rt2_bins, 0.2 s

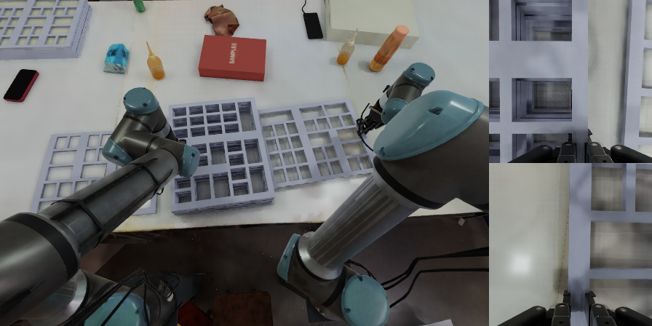R 556 -525 25, -2 4 -100, -11 99 4, 18. L 481 229 44, -2 0 -100, -8 100 0, 10. Camera 116 8 818, 38 -5 -92, -6 -100 3

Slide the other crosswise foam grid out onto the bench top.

0 129 117 127 125 128 128 255 128 128 121 128 128 128 255
